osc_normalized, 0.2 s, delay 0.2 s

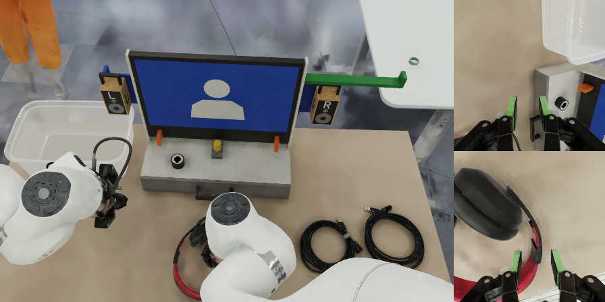R 341 -52 42, 0 0 -100, -44 -90 0, 39. L 481 220 170, 48 -1 -88, 88 -3 48, 31. Camera 24 -54 1009, 58 2 -82, 3 -100 0

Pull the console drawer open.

[-0.001, 0.000, -0.030, 0.000, 0.000, 0.000, 0.07, 0.000, 0.000, 0.000, 0.000, 0.000, 0.000, 0.28]
